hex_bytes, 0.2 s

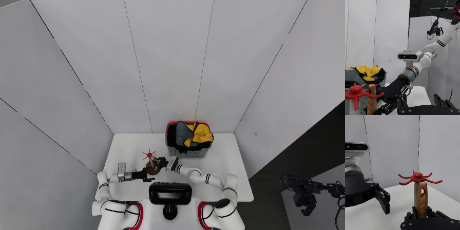R -145 1074 456, -85 32 42, 44 -1 90, 24. L -155 1032 349, 99 4 12, 13 -4 -99, 63. Camera 1257, -1 76 65, 100 2 0

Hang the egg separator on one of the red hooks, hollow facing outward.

7FE8037FC7FD7FB7F7FFF800800800800800800000
